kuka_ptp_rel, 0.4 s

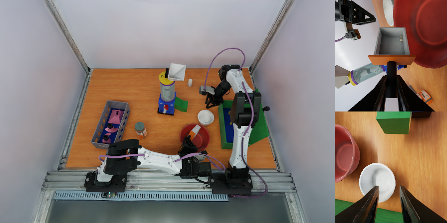R joints 1 131 115 -86 -28 -88, 396 -220 99, -21 47 -86, 97 -1 -24, 30. L joints -89 117 79 -39 -69 30, 167 -91 134, 93 -6 -36, -33 30 -90, 15. Camera -160 -12 966, 51 2 -86, 1 -100 -1

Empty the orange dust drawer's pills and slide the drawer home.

R: GRIP(29.7)
L: PTP_REL {A1 -0.67, A2 5.65, A3 6.15, A4 -0.34, A5 -3.16, A6 23.90}
L: GRIP(8.7)
